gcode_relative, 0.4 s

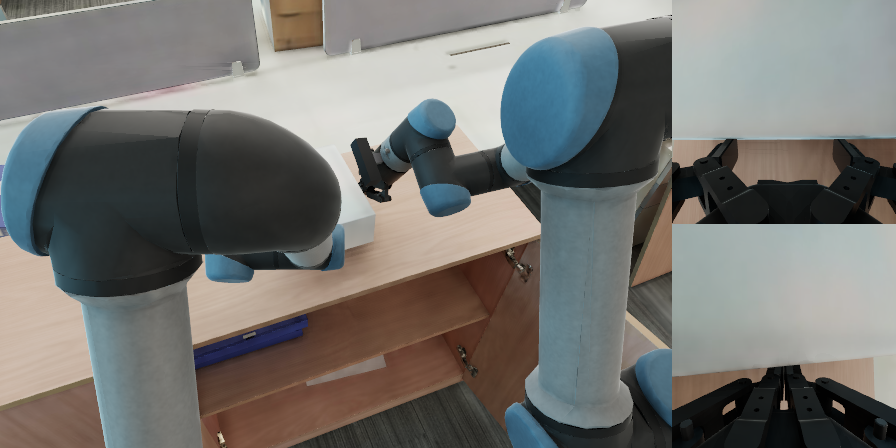R 623 -82 493, 39 27 -88, 91 -1 40, 1. L 605 99 480, 33 -40 -86, -93 0 -36, 85. Camera -65 233 1263, 61 -22 -76, -35 -94 0

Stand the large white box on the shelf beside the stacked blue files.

T1 G91 G1 X-18.1 Y-1.4 Z2.4 A0.1 B1.3 C0.0 S0.0
T2 G91 G1 X-18.3 Y-0.5 Z2.9 A-0.1 B1.4 C0.4 S84.7
